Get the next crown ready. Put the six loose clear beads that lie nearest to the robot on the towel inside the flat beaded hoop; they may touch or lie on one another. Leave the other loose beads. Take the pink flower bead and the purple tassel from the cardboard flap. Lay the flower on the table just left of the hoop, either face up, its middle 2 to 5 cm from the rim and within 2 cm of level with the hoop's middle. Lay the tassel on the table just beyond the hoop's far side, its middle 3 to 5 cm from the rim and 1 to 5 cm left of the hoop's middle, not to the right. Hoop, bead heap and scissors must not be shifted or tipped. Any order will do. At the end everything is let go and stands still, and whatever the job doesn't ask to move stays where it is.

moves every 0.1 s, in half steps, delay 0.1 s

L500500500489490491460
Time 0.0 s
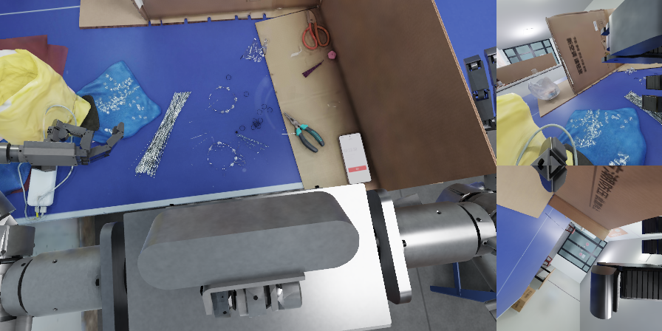C580 R617646314489534593503594466124e650654206 L383692312489535593599502511129e355679232

R498496500 L500498500480482483460
R498496500 L500496500478480481460e488492482
L500496502478480481460e481488476
L498496502480480483490
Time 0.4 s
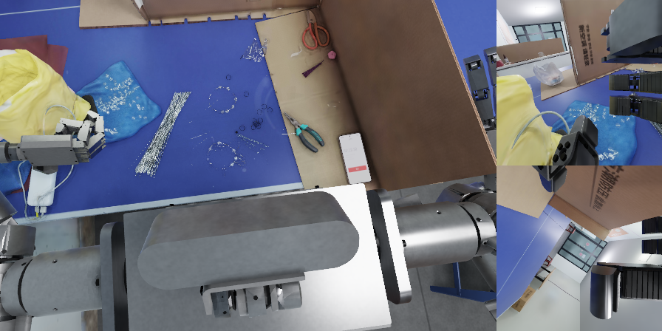C580 R617646314489534593503594466124e650654206 L383692313481551584596493526036e355679231

L502496500478480481479
L502496500478480481505
L500496502480480482500e499502488
L500496502489490491500e495496489
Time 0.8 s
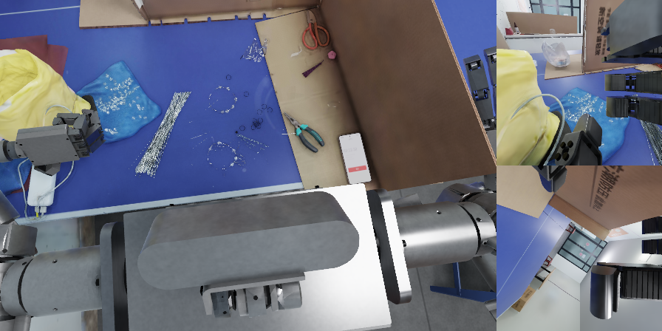C580 R617646314489534593503594466124e650654206 L383693312478568570589486542020e356680229

hold
hold
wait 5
L504500502500500498500e500500500
L513498512501500494500e500500500
